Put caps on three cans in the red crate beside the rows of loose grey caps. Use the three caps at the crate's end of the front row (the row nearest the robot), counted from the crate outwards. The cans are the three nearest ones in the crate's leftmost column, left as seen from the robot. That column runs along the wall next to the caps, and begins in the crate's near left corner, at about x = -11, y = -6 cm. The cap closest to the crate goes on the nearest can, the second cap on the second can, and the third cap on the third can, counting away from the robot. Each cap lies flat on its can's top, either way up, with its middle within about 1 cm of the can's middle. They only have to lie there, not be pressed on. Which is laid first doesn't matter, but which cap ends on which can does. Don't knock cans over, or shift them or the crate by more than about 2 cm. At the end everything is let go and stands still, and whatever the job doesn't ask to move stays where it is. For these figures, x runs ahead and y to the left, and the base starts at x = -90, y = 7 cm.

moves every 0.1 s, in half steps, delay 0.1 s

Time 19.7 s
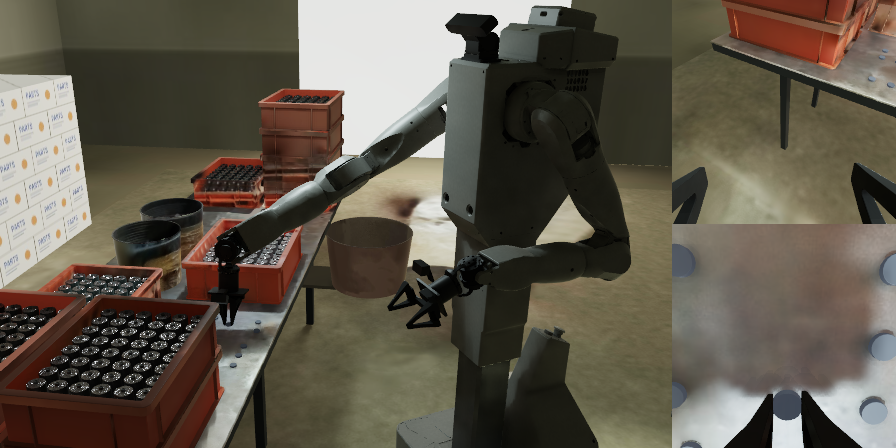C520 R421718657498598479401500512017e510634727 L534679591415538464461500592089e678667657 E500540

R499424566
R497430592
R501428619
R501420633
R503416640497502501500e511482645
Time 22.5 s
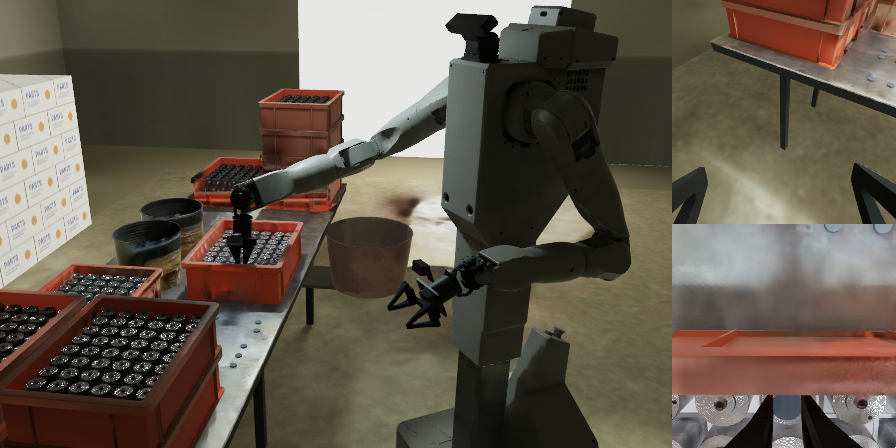C520 R424701709497596473401500512020e518634780 L534679591415538464461500592089e678667657 E500540

hold
hold
hold
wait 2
R500478500
R500456500
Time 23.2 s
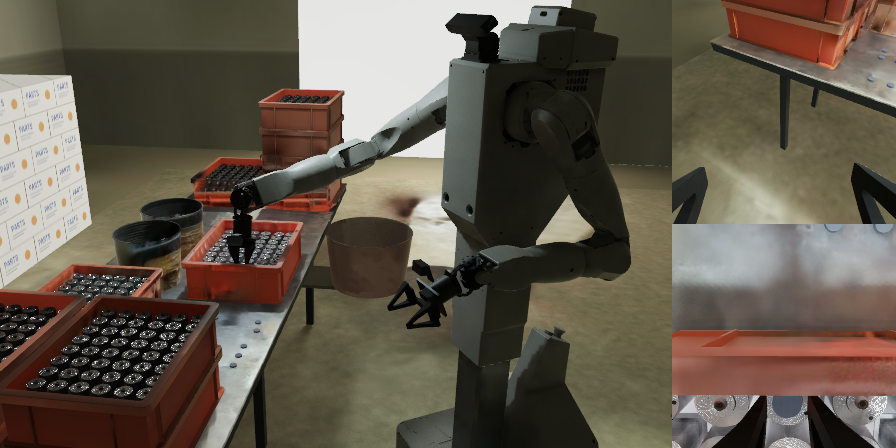C520 R424701709497596473401500512025e517634780 L534679591415538464461500592089e678667657 E500540

R499436493500500500512
R492424494501500503512
R485436468501500503508
R483456446
R495490413502500501500
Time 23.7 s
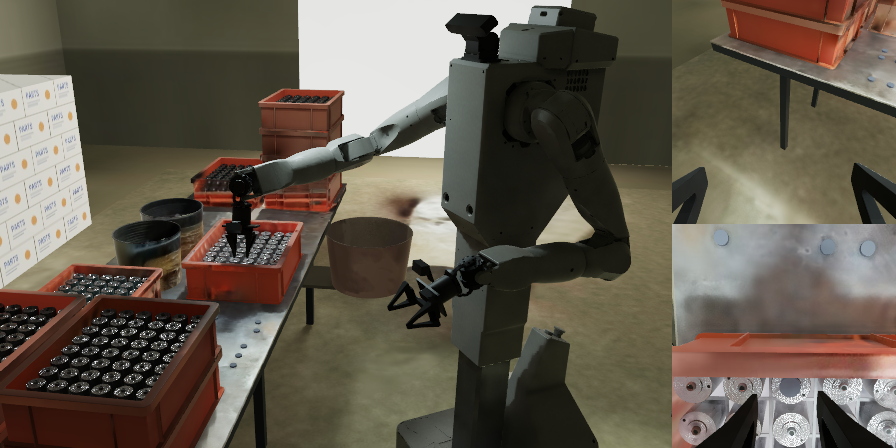C520 R423689705496596474401500513036e515632778 L534679591415538464461500592089e678667657 E500540

R512514386503500499500
R537544368
R550560363502498501500
R560572369
R568582377503498497500e529554404
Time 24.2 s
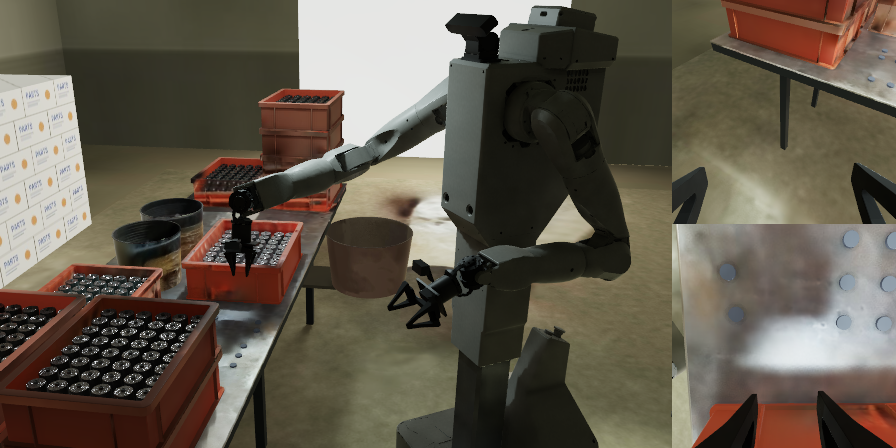C520 R430698676496597476401499512036e514638761 L534679591415538464461500592089e678667657 E500540

R562578391504500495500e531550409
R558572401503500497500
R540564428
R526562452503500499500
R511556483
